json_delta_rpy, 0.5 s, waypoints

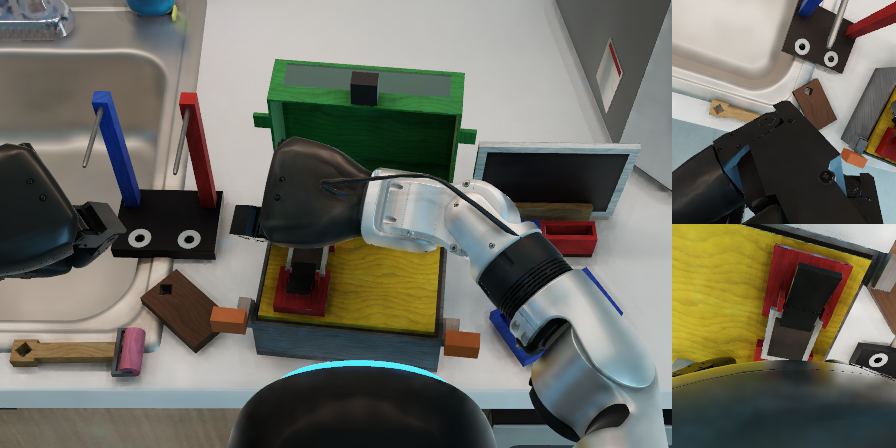R 379 51 76, 25 3 -97, -14 99 -1, 64, tips -44 43 122, -44 116 117, -61 44 48. L 295 232 149, 16 -13 -98, 33 -93 17, 0, tips 35 86 117, 35 91 113, 60 45 48. Camera -114 -2 757, 59 3 -81, 4 -100 -2

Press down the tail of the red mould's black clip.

{"right": {"position": {"x": -0.6, "y": -0.2, "z": -4.1}, "rotation": {"roll": -0.4, "pitch": 0.3, "yaw": 0.1}, "grip": 0.31, "thumb": {"thumb_x": 0.3, "thumb_y": 12.7, "thumb_z": 0.1}, "index": {"index_x": 2.6, "index_y": -7.4, "index_z": -0.4}}, "left": {"position": {"x": 0.6, "y": 0.4, "z": -0.1}, "rotation": {"roll": 0.0, "pitch": -0.1, "yaw": 0.1}, "thumb": {"thumb_x": 0.0, "thumb_y": 0.1, "thumb_z": -0.1}, "index": {"index_x": 0.1, "index_y": 0.2, "index_z": 0.1}}}
